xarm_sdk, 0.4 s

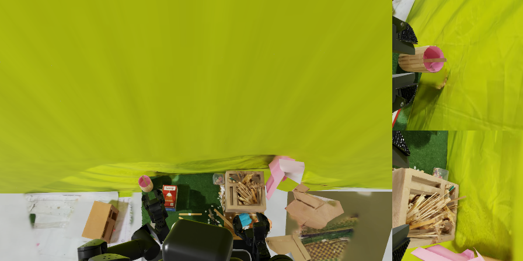R 274 -232 204, 82 10 -57, 13 -99 0, 82. L 374 223 154, 77 34 -54, 40 -92 -1, 29. Camera 59 21 1600, 41 -1 -91, -1 -100 1
right.set_servo_cartesian([273.8, -232.3, 204.2, 179.8, -55.6, 7.5])
right.set_gripper_position(849)
left.set_servo_cartesian([373.6, 222.9, 153.8, -179.0, -57.4, 22.6])
left.set_gripper_position(304)

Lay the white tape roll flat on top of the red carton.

right.set_gripper_position(850)
left.set_servo_cartesian([318.7, 189.5, 138.8, -178.6, -48.0, 20.0])
left.set_gripper_position(309)
